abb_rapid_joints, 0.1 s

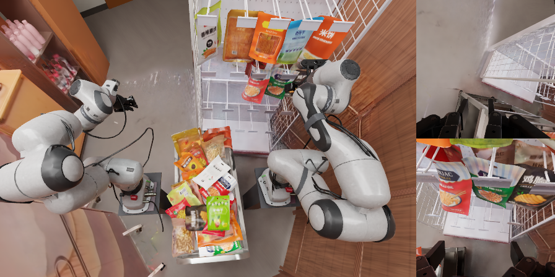R joints -4 -63 -8 -160 -1 126 -9, 354 -453 516, 49 2 -87, 0 -100 -3, 88. L joints -9 -33 19 -164 -22 146 5, 404 399 346, 31 -33 -89, 26 -87 42, 30. Camera -244 9 1275, 42 -3 -91, -5 -100 1
T_ROB_R: MoveAbsJ [-3.6,-62.6,-7.9,-160.2,-1.2,126.2,-8.6], vmax, fine, tool0;
T_ROB_R: g_MoveTo 88.3;
T_ROB_L: MoveAbsJ [-8.7,-32.7,18.8,-163.8,-21.6,146.3,5.0], vmax, fine, tool0;
T_ROB_L: g_MoveTo 30.3;

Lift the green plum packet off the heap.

T_ROB_L: MoveAbsJ [-17.8,-20.5,24.1,-158.7,-33.4,148.8,6.8], vmax, fine, tool0;
T_ROB_L: g_MoveTo 29.7;
